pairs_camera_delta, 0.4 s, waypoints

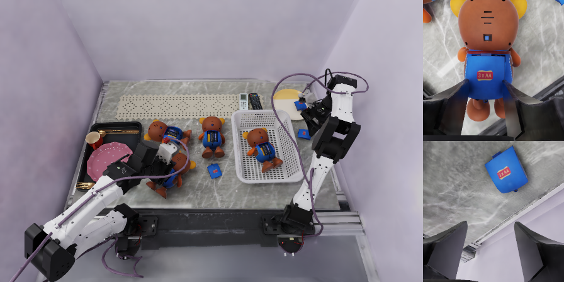R 460 -49 1026, -19 50 84, 78 -45 44, 67. L -186 118 898, 36 -3 93, 77 58 -28, 44. Camera 948, 2 -51 -86

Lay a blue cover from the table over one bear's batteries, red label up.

R: position x=-5 y=-19 z=+17 rotation rx=+12.3 ry=-17.4 rz=-14.3 grip=+1 | L: position x=+0 y=+0 z=+0 rotation rx=-0.5 ry=+0.2 rz=-0.2 grip=-5
